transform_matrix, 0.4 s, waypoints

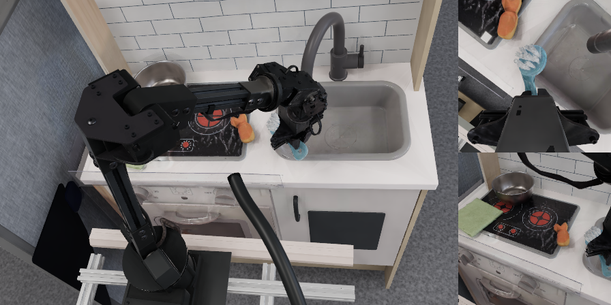R 232 -189 142, 17 11 -98, 66 -75 3, 7. Camera -190 -255 764, 52 24 -82, 15 -97 -18
matrix: 0.736 0.656 0.168 0.232 0.646 -0.755 0.112 -0.189 0.201 0.026 -0.979 0.142; gripper: 0.007

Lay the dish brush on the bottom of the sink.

matrix: 0.753 0.635 0.171 0.250 0.626 -0.772 0.108 -0.268 0.201 0.025 -0.979 0.141; gripper: 0.000
